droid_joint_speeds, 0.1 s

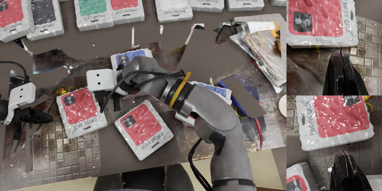R joints -81 -16 65 29 34 34 55, 294 95 57, -10 57 -82, 99 15 -2, 0. L joints -64 87 -83 26 -58 -1 -84, 235 240 59, -5 -69 -72, -92 -26 31, 0. Camera 101 -3 674, 30 0 -95, -1 -100 0

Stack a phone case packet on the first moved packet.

[0.09, 0.09, 0.05, 0.13, -0.06, -0.14, -0.05, 1.00, 0.11, -0.13, -0.02, 0.13, -0.01, -0.12, 0.07, 1.00]
